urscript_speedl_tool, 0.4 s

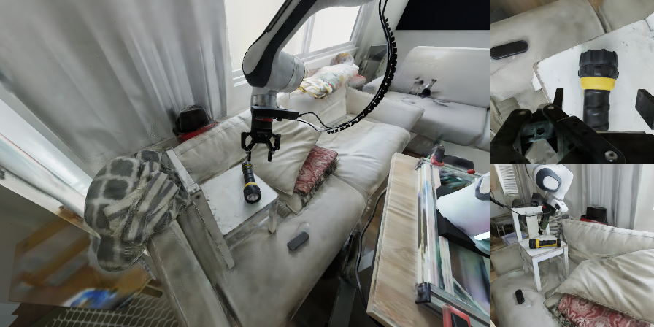R 29 389 420, -10 83 -55, -97 -21 -14, 74. Camera 827, -4 69 72, 100 6 0

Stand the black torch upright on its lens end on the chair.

speedl(in_tool([-0.013, 0.012, 0.026, -0.04, 0.02, 0.00]), a=5)
rq_move(40)
